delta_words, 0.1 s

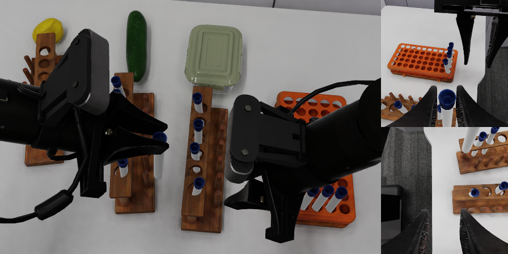R 54 484 189, -53 85 4, 11 2 99, 24. L -39 437 230, 84 53 9, 10 2 -100, 15. Camera 739, 0 87 49, 100 0 0

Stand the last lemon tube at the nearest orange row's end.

R left 13 up 5 near 1 tipaway 1 ccw 1 open 1 L right 12 down 1 near 23 tipnear 2 cw 6 tipright 2 close 15
